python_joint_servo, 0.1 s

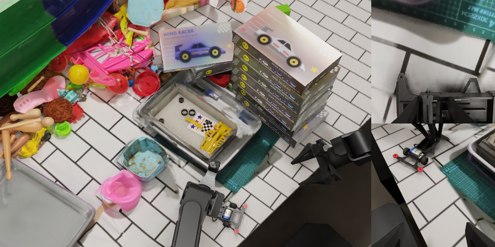R joints 6 35 27 -126 -32 18 47, 265 -76 107, 42 70 -58, 86 -51 0, 59. L joints 45 -42 -73 96 54 -11 -59, 396 140 26, 15 -30 -94, -90 -43 0, 28. Camera 122 459 1151, 38 -34 -86, -67 -74 0
right.servo_j([0.097, 0.615, 0.475, -2.200, -0.563, 0.312, 0.826])
right.gripper.move(0.059)
left.servo_j([0.780, -0.735, -1.270, 1.679, 0.937, -0.201, -1.038])
left.gripper.move(0.028)

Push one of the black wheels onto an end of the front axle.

right.servo_j([0.066, 0.495, 0.526, -2.185, -0.487, 0.239, 0.923])
right.gripper.move(0.060)
left.servo_j([0.805, -0.753, -1.246, 1.729, 0.966, -0.186, -1.070])
left.gripper.move(0.030)
